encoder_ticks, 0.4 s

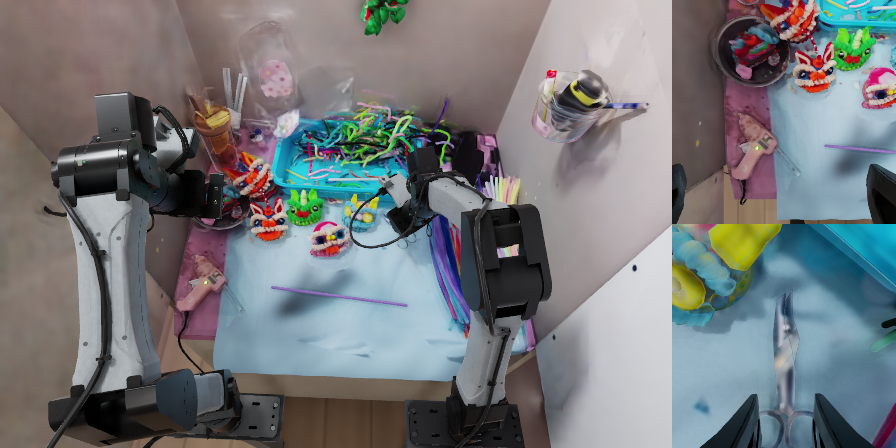R joints 10 114 76 -35 -8 -26, 419 -121 40, 27 19 -94, 61 -79 1, 30. L joints 12 76 98 -83 6 11, 277 260 320, 49 0 -87, -1 -100 -1, 98. Camera -106 1 860, 54 3 -84, 4 -100 -1
2166,3340,2913,1655,1956,1750,30,2184,2917,3161,1106,2112,2172,98

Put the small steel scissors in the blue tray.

2168,3337,2900,1670,1937,1743,31,2184,2917,3161,1106,2112,2172,98
